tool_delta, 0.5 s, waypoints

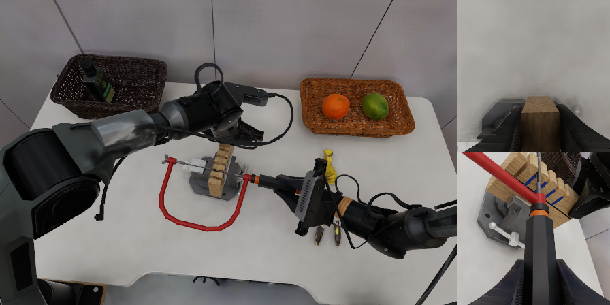R 115 576 254, -72 38 58, 18 -70 69, 24. L -2 578 379, 7 94 34, 97 1 -23, 26. Camera 699, 0 86 50, 100 0 0

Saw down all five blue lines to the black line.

R477494474503497499476 L500500500500500500474
